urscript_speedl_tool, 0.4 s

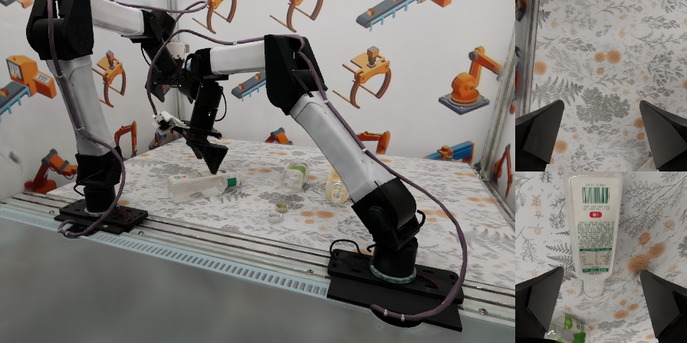R -137 269 816, -31 95 -5, -51 -12 85, 94. L -250 135 1041, 17 68 71, 97 0 -23, 93. Camera 358, 0 34 94, 100 0 0

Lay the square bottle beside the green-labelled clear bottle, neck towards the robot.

speedl(in_tool([-0.033, -0.019, 0.104, 0.19, -0.05, 0.08]), a=5) # right
rq_move(20) # right
speedl(in_tool([0.000, 0.000, 0.000, 0.00, 0.00, 0.00]), a=5) # left
rq_move(6) # left
